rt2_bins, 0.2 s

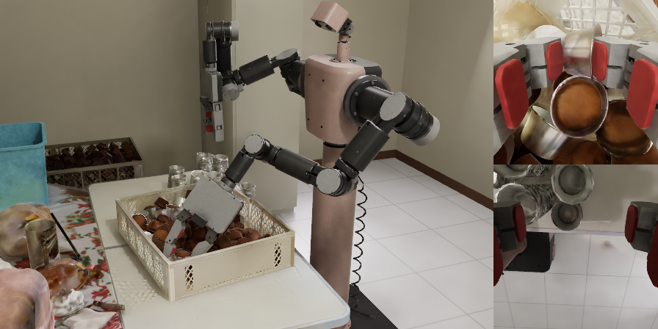R 332 -416 217, -2 1 -100, 1 -100 -1, 106. L 660 250 58, 61 4 -79, 59 -68 43, 32. Camera 955 1675 886, -32 -88 -34, -94 34 0

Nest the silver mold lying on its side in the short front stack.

0 128 128 128 128 128 128 0 129 127 127 128 129 123 200
